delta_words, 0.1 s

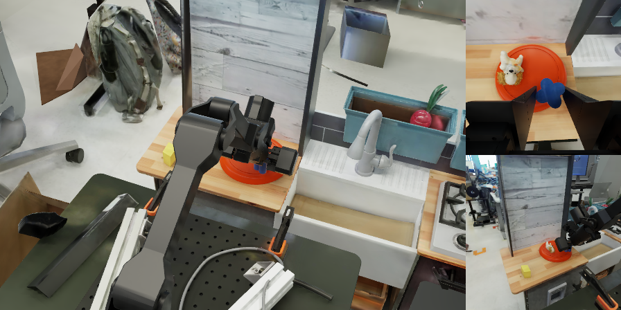R 83 921 946, 24 81 54, 92 -1 -38, 39. Camera 982, 1 69 72, 100 -1 0

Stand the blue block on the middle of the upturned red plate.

R right 2 away 30 ccw 5 close 5
